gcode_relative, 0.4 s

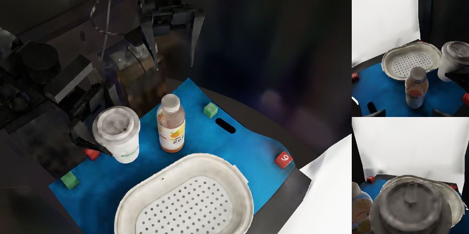R 368 -134 150, 93 27 -24, 27 -96 0, 68. L 329 60 212, 74 -50 -45, -55 -83 0, 74. Camera 653 -232 670, -40 36 -84, 68 74 0

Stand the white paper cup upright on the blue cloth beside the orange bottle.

T1 G91 G1 X1.6 Y-0.3 Z-41.9 A0.1 B0.1 C0.4 S66.3
T2 G91 G1 X0.0 Y0.0 Z0.0 A0.0 B0.0 C0.0 S73.7
